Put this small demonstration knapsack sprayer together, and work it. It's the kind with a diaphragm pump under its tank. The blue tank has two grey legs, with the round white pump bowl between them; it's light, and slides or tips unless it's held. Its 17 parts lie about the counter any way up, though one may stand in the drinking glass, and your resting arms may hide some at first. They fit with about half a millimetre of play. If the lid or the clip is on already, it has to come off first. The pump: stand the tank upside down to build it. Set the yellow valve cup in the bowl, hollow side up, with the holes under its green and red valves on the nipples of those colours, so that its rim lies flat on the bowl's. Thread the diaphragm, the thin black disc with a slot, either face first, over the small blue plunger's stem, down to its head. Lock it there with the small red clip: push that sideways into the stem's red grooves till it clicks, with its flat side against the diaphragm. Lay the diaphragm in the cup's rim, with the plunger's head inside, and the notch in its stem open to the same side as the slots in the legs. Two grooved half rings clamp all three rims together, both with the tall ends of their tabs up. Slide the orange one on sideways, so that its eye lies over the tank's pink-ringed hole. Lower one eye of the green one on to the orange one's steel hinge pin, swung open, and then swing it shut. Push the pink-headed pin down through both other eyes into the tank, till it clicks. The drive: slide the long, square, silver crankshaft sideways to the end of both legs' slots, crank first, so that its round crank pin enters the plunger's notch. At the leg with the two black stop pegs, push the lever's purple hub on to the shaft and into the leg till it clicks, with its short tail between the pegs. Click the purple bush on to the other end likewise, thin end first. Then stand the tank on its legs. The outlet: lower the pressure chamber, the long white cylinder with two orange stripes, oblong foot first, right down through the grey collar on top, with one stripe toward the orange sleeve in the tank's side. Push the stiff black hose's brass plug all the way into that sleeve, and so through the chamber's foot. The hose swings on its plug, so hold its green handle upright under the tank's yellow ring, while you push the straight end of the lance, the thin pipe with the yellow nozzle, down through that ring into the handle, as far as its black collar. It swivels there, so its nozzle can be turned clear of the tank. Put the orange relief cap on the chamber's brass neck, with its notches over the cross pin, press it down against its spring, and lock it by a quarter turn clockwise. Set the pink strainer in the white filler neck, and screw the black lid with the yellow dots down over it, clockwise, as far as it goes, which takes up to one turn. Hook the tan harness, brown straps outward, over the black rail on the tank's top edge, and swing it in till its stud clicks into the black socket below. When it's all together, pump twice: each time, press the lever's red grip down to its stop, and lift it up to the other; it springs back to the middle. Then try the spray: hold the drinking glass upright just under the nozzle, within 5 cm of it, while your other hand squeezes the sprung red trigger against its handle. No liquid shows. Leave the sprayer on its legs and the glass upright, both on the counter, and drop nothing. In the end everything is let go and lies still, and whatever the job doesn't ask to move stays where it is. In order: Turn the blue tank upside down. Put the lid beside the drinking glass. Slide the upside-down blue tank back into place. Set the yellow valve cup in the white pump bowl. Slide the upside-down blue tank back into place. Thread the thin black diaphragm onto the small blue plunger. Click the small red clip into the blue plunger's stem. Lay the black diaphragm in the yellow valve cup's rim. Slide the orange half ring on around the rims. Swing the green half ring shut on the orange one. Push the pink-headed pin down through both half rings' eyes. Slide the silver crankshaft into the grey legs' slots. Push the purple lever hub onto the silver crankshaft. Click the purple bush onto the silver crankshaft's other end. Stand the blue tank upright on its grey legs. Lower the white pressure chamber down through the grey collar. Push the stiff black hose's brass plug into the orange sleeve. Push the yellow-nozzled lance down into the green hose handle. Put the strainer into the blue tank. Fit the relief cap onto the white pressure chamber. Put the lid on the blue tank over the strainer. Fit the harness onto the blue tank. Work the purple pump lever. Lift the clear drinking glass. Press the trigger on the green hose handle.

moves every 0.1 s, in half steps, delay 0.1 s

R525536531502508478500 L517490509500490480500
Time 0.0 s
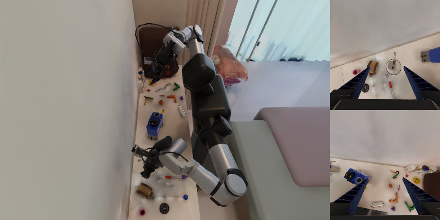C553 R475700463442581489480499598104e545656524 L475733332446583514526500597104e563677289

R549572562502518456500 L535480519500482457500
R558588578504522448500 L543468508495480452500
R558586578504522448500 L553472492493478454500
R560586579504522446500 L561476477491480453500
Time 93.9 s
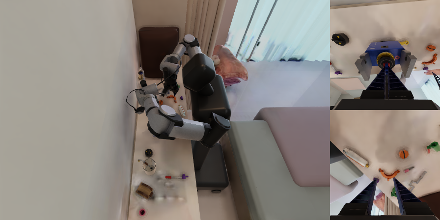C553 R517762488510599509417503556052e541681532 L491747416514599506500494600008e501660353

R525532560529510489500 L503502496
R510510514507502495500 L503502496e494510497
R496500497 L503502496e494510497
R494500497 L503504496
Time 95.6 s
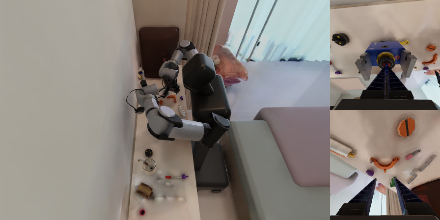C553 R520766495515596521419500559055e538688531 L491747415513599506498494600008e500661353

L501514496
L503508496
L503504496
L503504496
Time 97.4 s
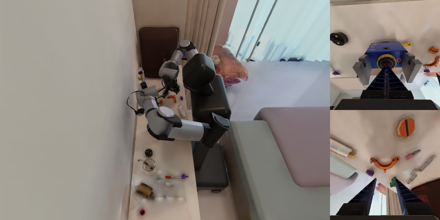C553 R520766495515597521419500559055e537688531 L491751415514599506497495600010e500662353

L500500500500500500512
hold
hold
hold
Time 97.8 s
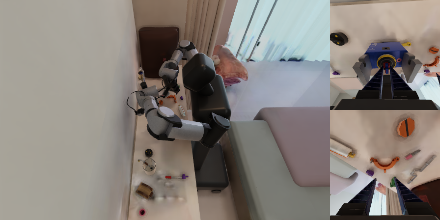C553 R520766495515597521419500559055e538688531 L491751415514599506497495600021e500661352

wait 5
R502510502500500500484 L500472500504500503500
R503520505500500500484 L500444500507500507500
R509526506500500498474 L499432485514482511507
R509528506500500498482 L502436468520466510507
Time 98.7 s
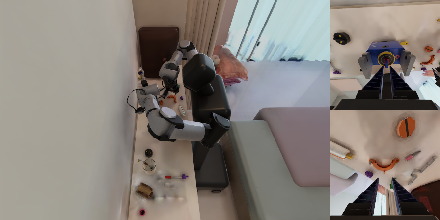C553 R520769496514597521419499559033e538689532 L490742414509599512492489599024e504658344

R511536508498500498490e504494501 L506454438522440500518
R512542511e504496501 L511468421522422492515
R510528510 L510486414519416487523
R509516504 L508494424521416486516
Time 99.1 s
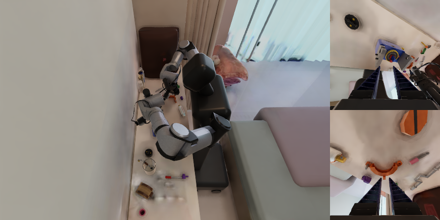C553 R522776497515597521419500559023e539689532 L491735400501596530442476578048e517655321

R504506503 L502510437525418478525
R504502503 L498524449528418473517
R504502501500500500477 L500544480533430466525
R504502501502500500477 L501558504539442465517
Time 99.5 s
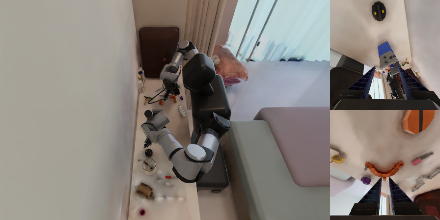C553 R522777497515597520419500559011e539690532 L490739391496588548406480528079e528661305

R504500501502500498490e494488497 L502574531544452462525
R504500501500498498494e494486497 L505582550551460459517
R504500503500500498494 L501554529529478475509
R504500503500500500494 L496522501505490493500
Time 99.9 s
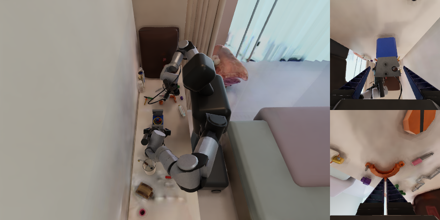C553 R522777497515597521419500559008e538688532 L492752398500571571400501498103e528670301

L494498501
hold
hold
hold
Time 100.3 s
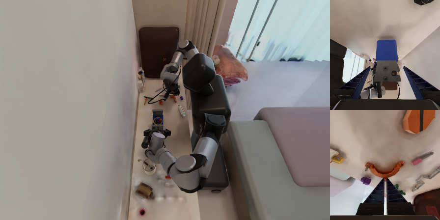C553 R522777497515597521419500559008e538687531 L491752398498571571400500497103e526672301

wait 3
R501470496 L499514514
R500442492500502500494 L501528529
R492438456499520504494 L503542539
R493448421499536506494 L502548543
R492458395498540508494 L499540535500500498482
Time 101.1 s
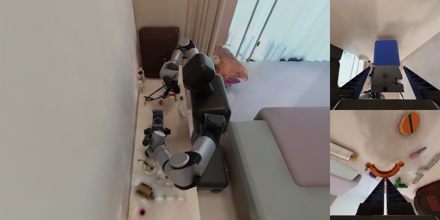C553 R523766489517597518429500571007e533687528 L491759405498571571400499497103e520673305

R492460384498544508494 L500528522500500498482
R492462380497544507494e407512435 L496514509500500500489
R490462382497544507494e412494428 L500506502
R490462382499540506494 L498502500500500500460
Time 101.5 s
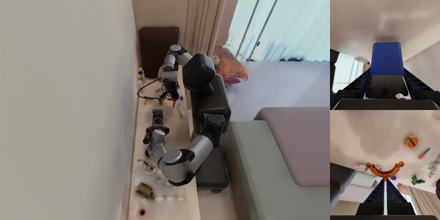C553 R522758464518598511458498591007e515692517 L491762408498570571400500498086e516676308

R488462382499536504494 L500502500500500500460
R486462383497532504494 L500502500500500500460
R484464383497530504494e446462410 L500502500500500500460
R480464382498526498494e453454405 L500502500500500500460
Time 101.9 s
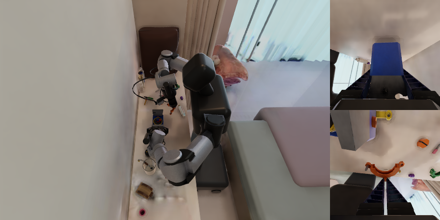C553 R520751440518598505483498598007e501690498 L491762408498570571400500498076e516676308

R471464384499524494494
R464474393498520489494
R460482403498514487494
R458520445502508492494e489492451
